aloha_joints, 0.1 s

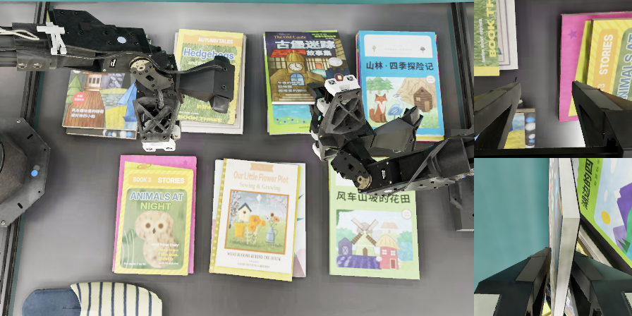R joints 8 10 45 -84 64 -120, 132 -118 113, 85 31 -42, -44 1 -90, 8. L joints 17 4 26 -10 60 20, 70 129 107, -13 -6 -99, -99 -2 14, 39. Camera -169 0 809, 25 2 -97, 2 -100 -2
[0.294, 0.062, 0.454, -0.170, 1.042, 0.357, 0.65, 0.144, 0.180, 0.779, -1.464, 1.111, -2.096, 0.14]

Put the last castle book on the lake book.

[0.294, 0.062, 0.454, -0.170, 1.042, 0.357, 0.63, 0.142, 0.193, 0.778, -1.468, 1.114, -2.093, 0.00]
